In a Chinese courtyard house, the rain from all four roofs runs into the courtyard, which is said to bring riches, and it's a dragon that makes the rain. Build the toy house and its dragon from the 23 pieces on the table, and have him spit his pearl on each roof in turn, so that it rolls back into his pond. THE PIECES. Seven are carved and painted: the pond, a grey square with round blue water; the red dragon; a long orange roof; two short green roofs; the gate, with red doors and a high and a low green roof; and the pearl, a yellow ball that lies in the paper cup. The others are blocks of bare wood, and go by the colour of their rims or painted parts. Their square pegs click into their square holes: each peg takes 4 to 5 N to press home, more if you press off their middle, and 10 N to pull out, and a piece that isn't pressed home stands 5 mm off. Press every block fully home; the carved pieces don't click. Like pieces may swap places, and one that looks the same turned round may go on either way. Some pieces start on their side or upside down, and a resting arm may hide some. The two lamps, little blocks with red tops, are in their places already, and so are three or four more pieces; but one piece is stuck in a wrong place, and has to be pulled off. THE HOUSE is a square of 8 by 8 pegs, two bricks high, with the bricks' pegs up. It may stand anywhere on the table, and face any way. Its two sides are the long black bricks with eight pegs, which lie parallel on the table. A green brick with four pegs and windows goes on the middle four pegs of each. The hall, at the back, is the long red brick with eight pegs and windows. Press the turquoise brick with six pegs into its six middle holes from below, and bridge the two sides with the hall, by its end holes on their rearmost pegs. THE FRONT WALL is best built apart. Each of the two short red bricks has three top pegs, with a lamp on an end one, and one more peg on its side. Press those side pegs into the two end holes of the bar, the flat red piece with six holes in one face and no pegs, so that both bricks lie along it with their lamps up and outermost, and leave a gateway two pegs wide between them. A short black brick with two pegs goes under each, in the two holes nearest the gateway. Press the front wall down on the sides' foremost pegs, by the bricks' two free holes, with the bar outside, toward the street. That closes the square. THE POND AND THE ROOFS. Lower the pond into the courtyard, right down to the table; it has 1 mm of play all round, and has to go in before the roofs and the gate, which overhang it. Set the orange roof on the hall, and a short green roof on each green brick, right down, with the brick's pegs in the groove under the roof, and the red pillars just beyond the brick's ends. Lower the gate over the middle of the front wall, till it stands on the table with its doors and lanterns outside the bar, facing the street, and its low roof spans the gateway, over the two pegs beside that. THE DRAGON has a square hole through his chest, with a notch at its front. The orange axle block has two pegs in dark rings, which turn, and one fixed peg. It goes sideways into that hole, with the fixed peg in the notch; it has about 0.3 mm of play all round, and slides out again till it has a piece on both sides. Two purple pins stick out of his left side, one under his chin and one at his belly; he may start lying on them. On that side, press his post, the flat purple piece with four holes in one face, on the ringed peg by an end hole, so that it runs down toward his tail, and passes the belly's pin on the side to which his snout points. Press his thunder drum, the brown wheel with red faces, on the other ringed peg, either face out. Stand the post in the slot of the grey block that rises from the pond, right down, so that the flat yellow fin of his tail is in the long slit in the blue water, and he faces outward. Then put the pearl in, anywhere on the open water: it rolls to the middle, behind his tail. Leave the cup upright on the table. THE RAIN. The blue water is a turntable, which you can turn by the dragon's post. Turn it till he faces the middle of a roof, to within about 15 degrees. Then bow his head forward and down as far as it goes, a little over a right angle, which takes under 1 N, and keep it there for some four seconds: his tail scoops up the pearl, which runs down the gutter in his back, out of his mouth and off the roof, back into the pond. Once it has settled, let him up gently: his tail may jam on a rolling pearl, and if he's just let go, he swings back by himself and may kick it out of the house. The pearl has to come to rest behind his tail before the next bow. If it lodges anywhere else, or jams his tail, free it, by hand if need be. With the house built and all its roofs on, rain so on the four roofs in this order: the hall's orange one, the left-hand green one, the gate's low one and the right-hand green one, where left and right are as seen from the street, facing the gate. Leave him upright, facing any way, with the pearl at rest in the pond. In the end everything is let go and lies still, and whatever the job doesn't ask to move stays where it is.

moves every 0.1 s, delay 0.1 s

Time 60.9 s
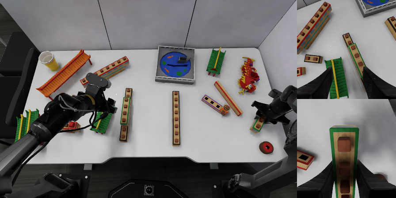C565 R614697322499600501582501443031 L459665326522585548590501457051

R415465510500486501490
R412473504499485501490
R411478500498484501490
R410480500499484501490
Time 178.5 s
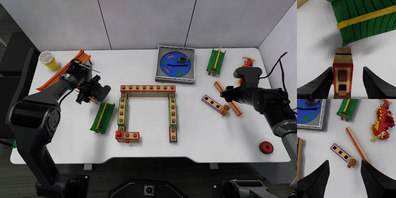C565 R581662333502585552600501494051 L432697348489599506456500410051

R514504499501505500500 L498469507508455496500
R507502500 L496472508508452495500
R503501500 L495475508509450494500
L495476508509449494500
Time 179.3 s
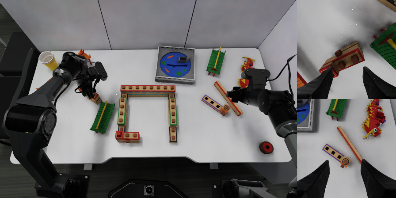C565 R584663332504585552600501490052 L429688350488599507563513424051

L491480508509449494500
L492481509509449494500
L492481509509448494500
L492482509509448494500
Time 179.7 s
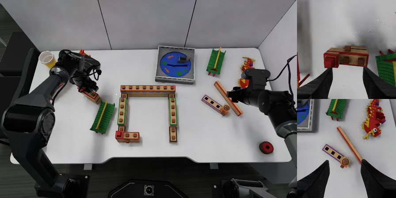C565 R584663332504585553600501490052 L427686351488599508592514464051

L491484508509449494500
L491486508509449495500
L491488508508449495500
L491489508508449494500
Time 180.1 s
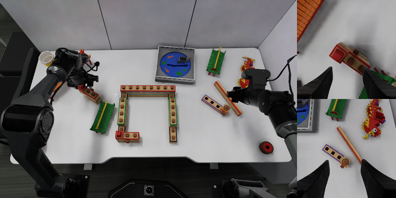C565 R584663332504585553600501490052 L426685351488599509597510520051

L489492508508449495500
L489496507507450495500
L491499508506456495500
L491502508505462496500
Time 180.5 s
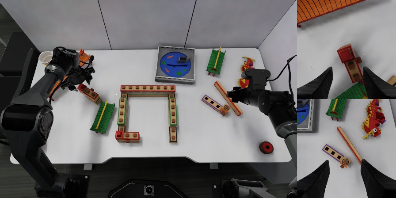C565 R584663332504585553599501490052 L424686352488599507573504568051

L493504508504473497500
L494505507503482498500
L496500507503491499500
L497496508503496500500
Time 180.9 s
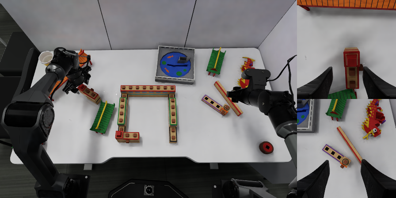C565 R584663332504585553599501490052 L423689352488599504554503584051

L497494507503498500500
L497493507503499500500
L497492508503499500500
L497492508503499500500
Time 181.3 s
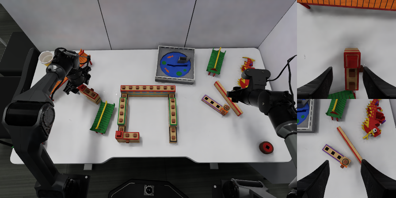C565 R584663332504585553599501490052 L423690352488599504554503584051

L497492507503499500500
L497492507503499500500
L497492507503499500500
L497492506503499500500
L497492507504499500500
L497492507503499500500
L497492506503499500500
L497492506503499500500
L497492506503500500500
L497492506503500500500
L497492506503500500500
L497492506503500500500
L497492506503500500500
L498492506503500500500
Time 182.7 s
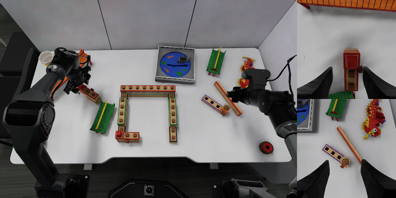C565 R584663332504585553599501490052 L423690352488599504553503585051

L499493505
L499495504
L499495503
L499496502
